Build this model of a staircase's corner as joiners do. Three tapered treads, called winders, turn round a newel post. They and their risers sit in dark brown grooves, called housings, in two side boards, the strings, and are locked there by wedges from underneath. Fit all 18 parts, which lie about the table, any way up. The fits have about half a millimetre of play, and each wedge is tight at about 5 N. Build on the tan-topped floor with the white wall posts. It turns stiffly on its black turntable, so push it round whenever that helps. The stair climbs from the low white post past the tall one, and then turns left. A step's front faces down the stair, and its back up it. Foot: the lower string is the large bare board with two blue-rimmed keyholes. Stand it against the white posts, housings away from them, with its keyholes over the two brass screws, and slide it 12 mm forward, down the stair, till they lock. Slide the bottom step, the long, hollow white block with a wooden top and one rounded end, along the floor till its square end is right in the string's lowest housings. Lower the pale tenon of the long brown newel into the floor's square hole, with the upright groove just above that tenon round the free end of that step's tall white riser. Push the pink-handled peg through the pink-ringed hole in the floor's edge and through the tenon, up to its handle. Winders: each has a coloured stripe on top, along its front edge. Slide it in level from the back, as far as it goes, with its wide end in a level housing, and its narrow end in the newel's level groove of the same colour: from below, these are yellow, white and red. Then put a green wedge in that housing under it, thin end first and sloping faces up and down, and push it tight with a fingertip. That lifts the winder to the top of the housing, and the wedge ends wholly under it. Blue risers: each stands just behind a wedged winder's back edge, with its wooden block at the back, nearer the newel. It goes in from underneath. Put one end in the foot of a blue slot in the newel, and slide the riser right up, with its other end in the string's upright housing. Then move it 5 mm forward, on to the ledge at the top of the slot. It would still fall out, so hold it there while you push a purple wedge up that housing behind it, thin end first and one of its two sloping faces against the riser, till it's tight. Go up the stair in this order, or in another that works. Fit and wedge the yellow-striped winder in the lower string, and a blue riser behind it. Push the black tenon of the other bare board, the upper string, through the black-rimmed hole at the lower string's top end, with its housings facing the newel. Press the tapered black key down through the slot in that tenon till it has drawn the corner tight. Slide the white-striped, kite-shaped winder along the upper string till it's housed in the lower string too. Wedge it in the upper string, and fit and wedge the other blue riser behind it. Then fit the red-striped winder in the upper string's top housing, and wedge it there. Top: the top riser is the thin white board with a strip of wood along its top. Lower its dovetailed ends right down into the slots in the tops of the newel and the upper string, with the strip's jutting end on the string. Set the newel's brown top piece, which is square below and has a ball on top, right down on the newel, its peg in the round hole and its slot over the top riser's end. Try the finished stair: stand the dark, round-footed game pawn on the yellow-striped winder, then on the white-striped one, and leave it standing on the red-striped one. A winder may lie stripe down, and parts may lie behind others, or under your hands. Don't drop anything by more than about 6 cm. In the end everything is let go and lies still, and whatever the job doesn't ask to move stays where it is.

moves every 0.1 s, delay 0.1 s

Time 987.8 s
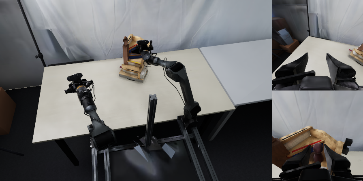C552 R506731541475522594597501526030 L408720436456543579588501548053

R502504502499500499488
R502505502499500500488
R501505502499500499488
R501496501499498499490
R501486501499496499490
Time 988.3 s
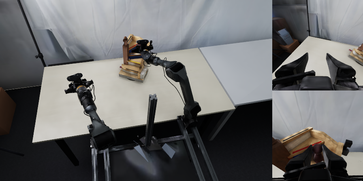C552 R505730541475522594597500526030 L408720436456543579588501548053

R501474501499490499490
R500463500499484500490
R498461501500480500490
R495465502500478499490
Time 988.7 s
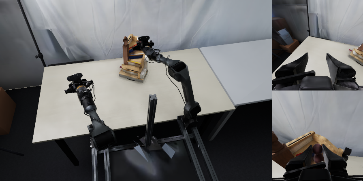C552 R505722541465522591593501536030 L408720436456543579588501548053

R488478507499477498490
R483490510499478498490
R485501509498483498490
R486509509498486497490
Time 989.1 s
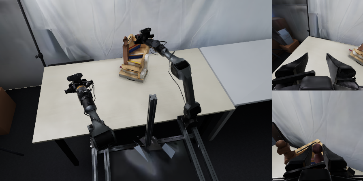C552 R501712545443521579581500559030 L408720436456543579588501548053

R488510508498489498490
R490508508499490499490
R493507507499492500490
R495506506499493500490
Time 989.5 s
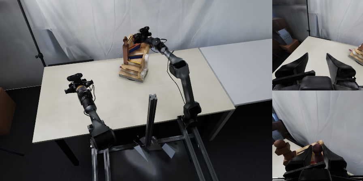C552 R497714547435522573574499567030 L408720436456543579588501548053

R496508505499495500490
R496509504499496500490
R496510504499497499490
R498509503
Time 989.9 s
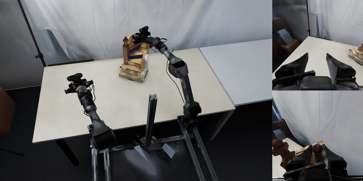C552 R496715549432522570572499570030 L408720436456543579588501548053

R500507502
R501505501
R501504501
R501504500
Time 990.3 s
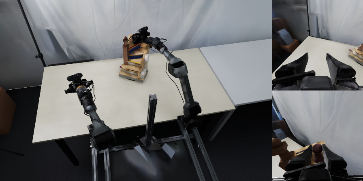C552 R495716549432522570571499570030 L408720436456543579588501548053

R502505500
R502505501
R502505501
R501505500
R502505500
R502505501
R502505501
R502505500
R501505500
R502505501
R502505500
R501505500
R502505501
R502505501
R501505500
R502505500
R502505501
R502505501
R502505500
R501505500
R502505501
R502505500
R501505500
R502505501
R502505501
R502505500
R501505500
R502505501
R502505501
R502505501
R501505500
R502509500
R502511500
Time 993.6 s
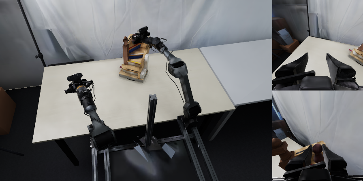C552 R495716549431522569571499570030 L408720436456543579588501548053

R502511500
R502510501
R502510501
R503509501
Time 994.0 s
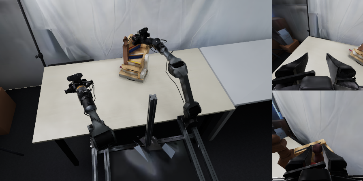C552 R495718549431523568570499571030 L408720436456543579588501548053

R503508502
R503506502
R503506502
R503507502
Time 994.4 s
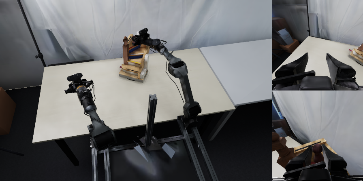C552 R495719549431522568570499571030 L408720436456543579588501548053

R503507501
R503507501
R503507501
R503507501
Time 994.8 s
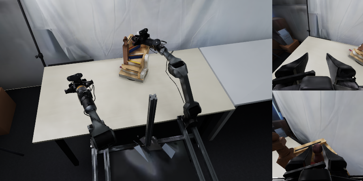C552 R495719549431522569570499571030 L408720436456543579588501548053

R503507501
R503507501
R503507501
R503507501
R503507501
R503507501
R503507501
R502507501
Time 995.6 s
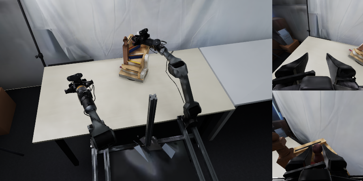C552 R495719549431522569570499571030 L408720436456543579588501548053

R502507501
R502507501
R502507501
R502507501
R502507501
R502506501
R502506501
R501506501
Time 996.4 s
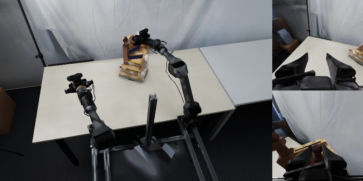C552 R495720549431522569571500571030 L408720436456543579588501548053

R502506501
R502506501
R501506501
R501506501
R501506501
R501502501499500500490
R500497500500500501490
R500495499
R500493499
R500493499500500502523
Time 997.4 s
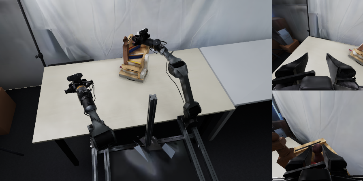C552 R495720549431522569571500571030 L408720436456543579588501548053

R499493499501499501523
R499494499501499501515
R499493499
R498493499
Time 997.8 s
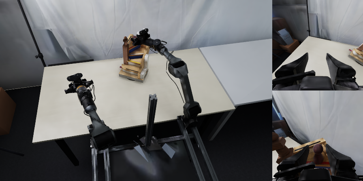C552 R496720549431522569571500571052 L408720436456543579588501548053

R498494498
R498493498
R498494498
R498494498
R503491493
R508488487
R514485479
R518482474
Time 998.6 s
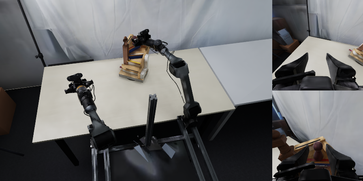C552 R498720547431523569571500571052 L408720436456543579588501548053

R517483466499500501500
R514485461496500500500
R508487468496500500500
R506489467496500499500
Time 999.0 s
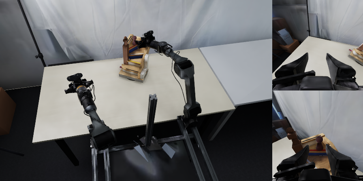C552 R504717537432526569572502570052 L408720436456543579588501548053

R506494462495500498500
R506496465496501498500
R507496464496501498500
R510498462496501498500
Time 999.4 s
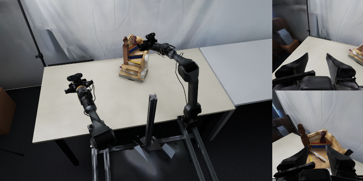C552 R508717524434532568573504569052 L408720436456543579588501548053

R509498466496501499500
R509499467497501499500
R508499470497501499500
R508499473498501499500
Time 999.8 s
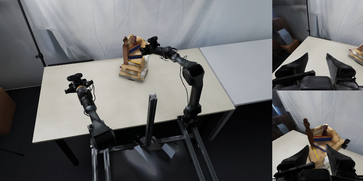C552 R512718514436537567574505567052 L408720436456543579588501548053

R506498477498501499500
R503497485
R502497488
R502497489
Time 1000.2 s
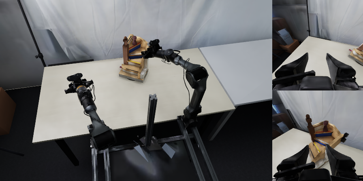C552 R515719507438540567575506566052 L408720436456543579588501548053

R502497489500500500500
R501495490
R500495490
R501496490500500501500
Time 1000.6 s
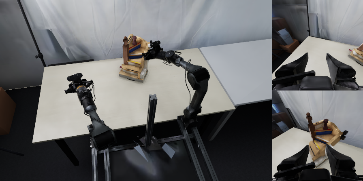C552 R516720504438541567575506566052 L408720436456543579588501548053

R501496491
R500495493
R498495496
R497494497
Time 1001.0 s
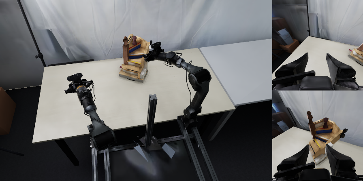C552 R517721502439542567575506566052 L408720436456543579588501548053

R497494498
R497493498
R497493499
R497493499
R497493499
R497493499
R497493499
R497493499
R497493499
R497493499
R497493499
R497494499
R498494499
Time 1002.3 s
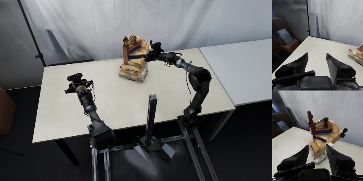C552 R517720501438542567575506566052 L408720436456543579588501548053

R498495500
R499496500
R499496501
R499496501
R499496501
R499496501
R499496501
R499496501
R499496501
R499496501
R499497500
R499497500
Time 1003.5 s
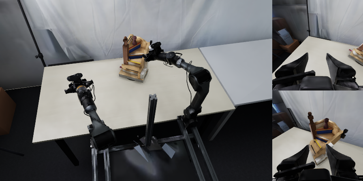C552 R517720501438541567575506566052 L408720436456543579588501548053

R499498500
R500497501
R500498501
R500498501
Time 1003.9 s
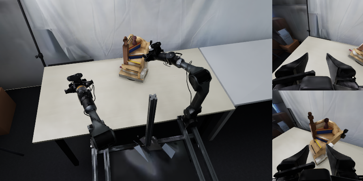C552 R517720501438541567575506566052 L408720436456543579588501548053

R500498501
R500498501
R500498501
R500498500
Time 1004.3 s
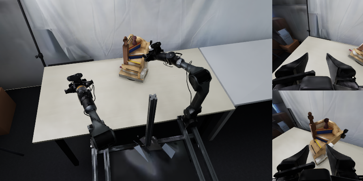C552 R517720501438541567575506566052 L408720436456543579588501548053

R500498501
R500498501
R500498500
R500498500
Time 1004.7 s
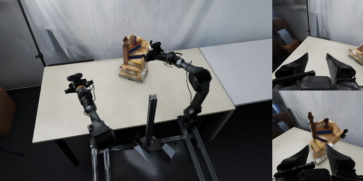C552 R517720501438541567575506566052 L408720436456543579588501548053

R500498501
R500498501
R500498501
R500498501
R500498501
R500498501
R500498501
R500498501
done
